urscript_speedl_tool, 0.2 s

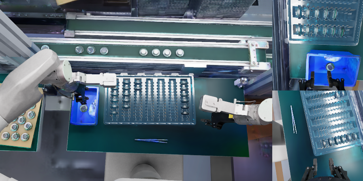R 243 812 101, -46 88 10, 21 0 98, 28. L -191 862 191, 13 99 -1, 7 -2 -100, 30. Camera 961, 0 97 23, 100 0 0

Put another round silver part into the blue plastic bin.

speedl(in_tool([0.000, 0.000, 0.000, 0.00, 0.00, 0.00]), a=5) # right
rq_move(146) # right
speedl(in_tool([0.169, -0.196, -0.097, 0.06, -0.36, -0.21]), a=5) # left
rq_move(144) # left
